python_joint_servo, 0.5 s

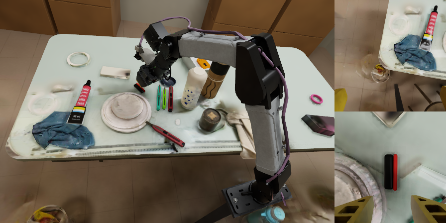R joints 25 129 104 -41 -8 0, 472 -60 64, 31 29 -91, 46 -88 -12, 38. L joints 13 76 98 -82 5 11, 276 346 323, 50 2 -86, 1 -100 -1, 94. Camera -54 94 609, 54 -28 -79, -29 -95 13
right.servo_j([0.431, 2.253, 1.814, -0.716, -0.133, 0.000])
right.gripper.move(0.038)
left.servo_j([0.221, 1.334, 1.717, -1.438, 0.094, 0.184])
left.gripper.move(0.094)

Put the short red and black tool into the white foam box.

right.servo_j([0.474, 2.429, 1.927, -0.659, -0.032, 0.013])
right.gripper.move(0.034)
